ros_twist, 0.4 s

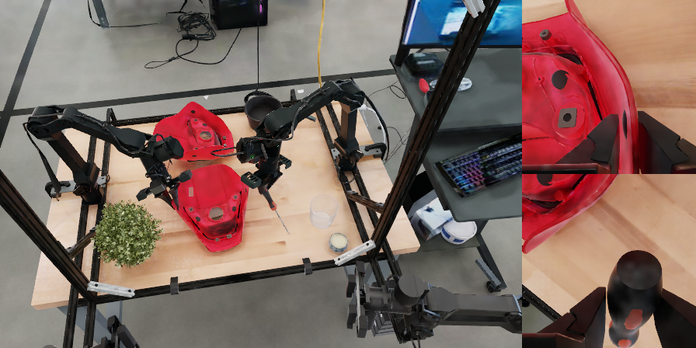R -158 -122 154, -21 16 -96, 59 -77 -26, 23. L -142 162 109, -57 -31 -76, -9 94 -31, 6. Camera -888 5 1172, 61 -10 -79, -16 -99 0

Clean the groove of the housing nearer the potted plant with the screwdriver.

right_twist: {linear: {x: -0.024, y: 0.049, z: 0.055}, angular: {x: 0.19, y: -0.35, z: 0.59}}
right_gripper: {position: 0.000}
left_twist: {linear: {x: 0.000, y: 0.000, z: 0.000}, angular: {x: 0.00, y: 0.00, z: 0.00}}
left_gripper: {position: 0.000}
